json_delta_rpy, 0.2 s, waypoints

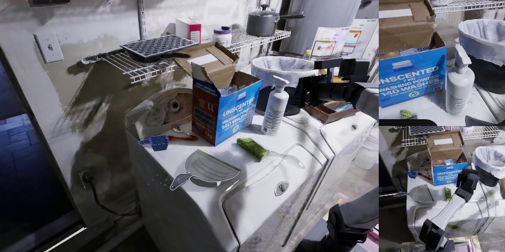R 327 -213 240, 91 -23 -35, -25 -97 -2, 74. Camera 17 535 610, 65 -50 -57, -61 -79 1

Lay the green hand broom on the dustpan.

{"arm": {"position": {"x": -12.2, "y": 33.9, "z": -20.6}, "rotation": {"roll": 0.0, "pitch": 8.8, "yaw": 4.6}}}
